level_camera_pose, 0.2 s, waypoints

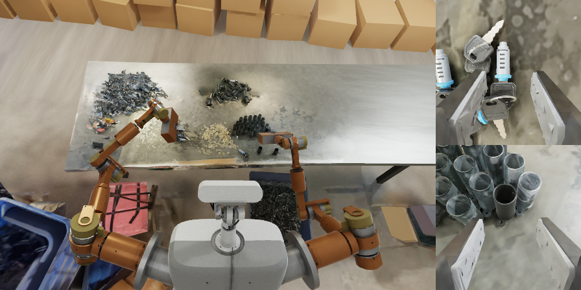R 307 1217 751, -5 76 64, 100 0 7, 33. L -181 1227 741, 29 96 0, -1 0 -100, 26. Camera 1284, 2 87 49, 100 -2 0
R577804438495576564600500507033 L455807435529596500499500400026

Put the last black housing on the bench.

R576806439495576565600500508033 L455806436529596500499500400026
